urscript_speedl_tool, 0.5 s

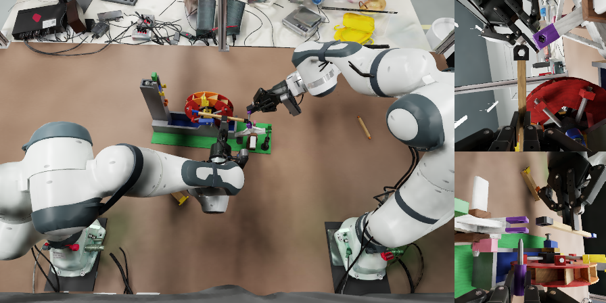R 114 907 641, -81 55 -19, -57 -82 6, 15. L 6 874 566, 9 0 100, -13 99 1, 9. Camera 1092, 2 90 45, 100 -2 0

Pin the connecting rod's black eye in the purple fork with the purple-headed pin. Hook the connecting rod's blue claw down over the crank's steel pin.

speedl(in_tool([0.000, 0.000, 0.000, 0.00, 0.00, 0.00]), a=5) # right
rq_move(255) # right
speedl(in_tool([0.000, -0.001, 0.000, 0.00, 0.00, 0.00]), a=5) # left
rq_move(255) # left
